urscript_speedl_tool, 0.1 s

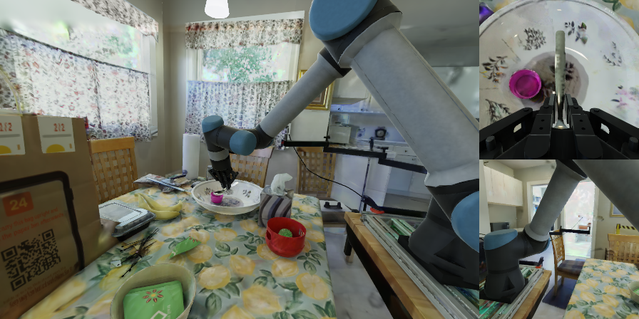R -39 280 773, 18 90 40, 91 0 -42, 12. Camera 395, 1 21 98, 100 -7 0

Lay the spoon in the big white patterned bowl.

speedl(in_tool([0.003, 0.000, 0.001, 0.00, 0.00, 0.00]), a=5)
rq_move(254)
